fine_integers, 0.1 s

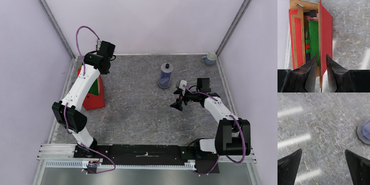R 283 -171 126, 28 86 -43, 95 -32 -1, 86. L 391 252 265, 60 38 -70, 19 -92 -33, 16. Camera -153 -5 970, 50 4 -87, 2 -100 -4
28330,-17146,12568,-18123,-12959,-11317,8606,39060,25187,26501,-25913,-1019,-9369,1558

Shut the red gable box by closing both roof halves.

28343,-17143,12588,-18127,-12954,-11319,8620,39049,25470,27151,-25956,-1087,-9864,1478
